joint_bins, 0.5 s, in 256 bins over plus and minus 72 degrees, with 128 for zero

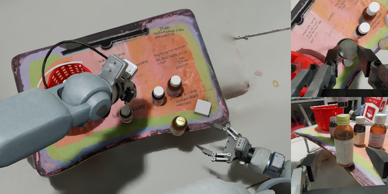R joints -129 24 26 112 28 45 -4, 229 -191 91, 70 69 -18, 71 -71 0, 73. L joints -65 -60 100 -119 -132 32 -20, 410 -22 226, 26 -34 -90, -80 -60 -1, 29. Camera 109 32 1204, 25 -9 -96, -33 -94 0

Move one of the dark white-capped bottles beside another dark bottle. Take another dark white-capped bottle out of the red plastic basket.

128 128 128 128 128 128 128 185 153 112 133 130 124 97 105 0
